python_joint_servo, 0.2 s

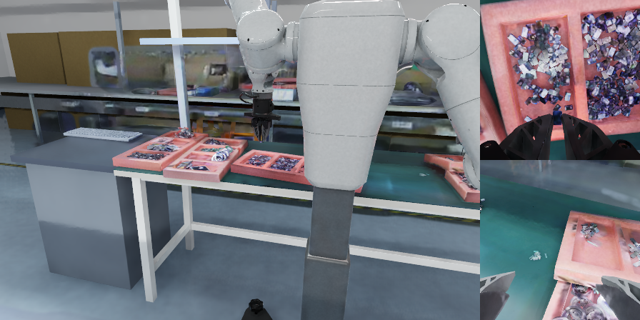R joints -111 -67 138 -113 -3 38 69, 356 -418 166, 74 28 -61, 36 -93 0, 79. L joints 134 66 -91 -107 -144 30 2, 363 285 123, 0 1 -100, -26 -97 -1, 7. Camera -859 0 464, 91 28 -32, 29 -96 0
right.servo_j([-1.942, -1.161, 2.405, -1.968, -0.047, 0.665, 1.207])
right.gripper.move(0.079)
left.servo_j([2.342, 1.144, -1.589, -1.866, -2.512, 0.519, 0.036])
left.gripper.move(0.007)

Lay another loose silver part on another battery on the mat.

left.servo_j([2.335, 1.145, -1.589, -1.867, -2.512, 0.526, 0.033])
left.gripper.move(0.000)
